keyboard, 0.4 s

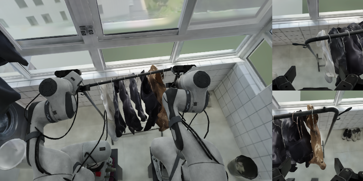R 241 807 507, -3 88 48, 100 -1 6, 88. L -334 797 473, -2 87 49, 100 -2 8, 88. Camera 2300, 0 86 51, 100 0 0

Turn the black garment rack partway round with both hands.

R> a4 f6 w13 k1 q5 l1 x18 L> d5 f8 w11 k1 q5 l1 x18
